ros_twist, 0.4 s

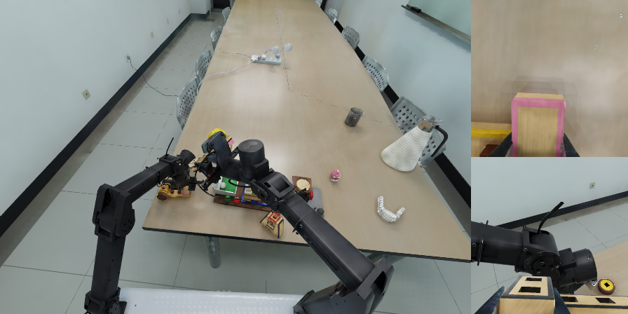R 338 30 356, 46 85 -26, 86 -50 -8, 31. L 453 147 30, 22 0 -97, -2 -100 -1, 31. Camera -64 -69 820, 67 0 -74, 2 -100 2

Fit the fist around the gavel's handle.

right_twist: {linear: {x: 0.022, y: -0.013, z: -0.030}, angular: {x: 0.06, y: 0.69, z: -0.11}}
right_gripper: {position: 0.000}
left_twist: {linear: {x: 0.000, y: 0.000, z: 0.000}, angular: {x: 0.00, y: 0.00, z: 0.00}}
left_gripper: {position: 0.000}
